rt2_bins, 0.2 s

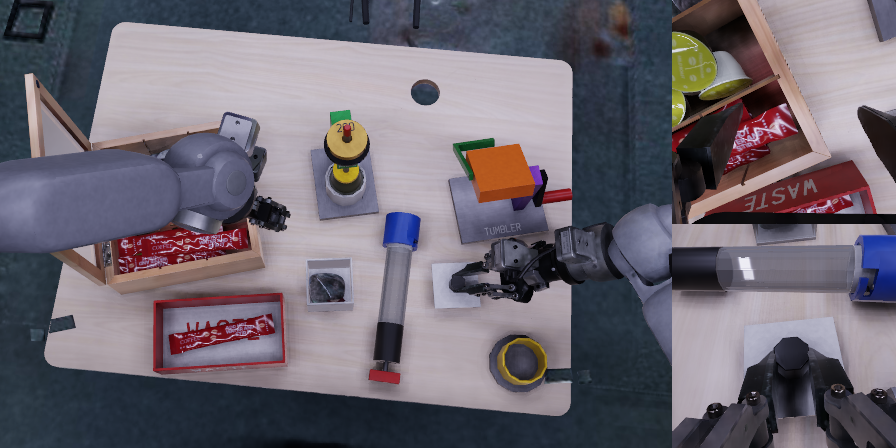R 428 -168 43, -9 71 -70, 99 13 1, 22. L 486 151 111, 18 -2 -98, -20 -98 -1, 75. Camera 169 -5 1165, 29 3 -96, 9 -100 0

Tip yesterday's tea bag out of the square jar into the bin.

0 128 128 125 128 128 128 255 136 139 128 127 126 138 34
